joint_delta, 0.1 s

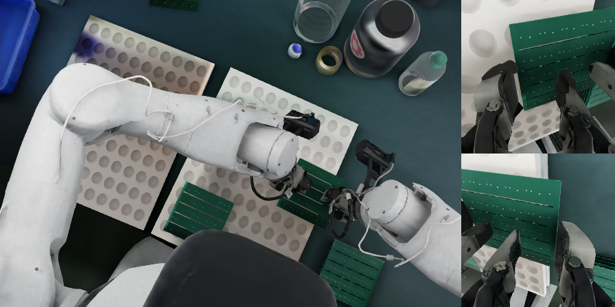R joints 17 -47 -47 -105 59 26 21, 345 -140 62, 2 36 -93, -6 -93 -36, 35. L joints 4 -76 21 -87 -57 39 -21, 347 -56 61, -2 -36 -93, -5 -93 36, 36. Camera 181 18 1255, 14 6 -99, 41 -91 0

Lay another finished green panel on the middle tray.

R467457546500524533471499 L490557511449511485501499
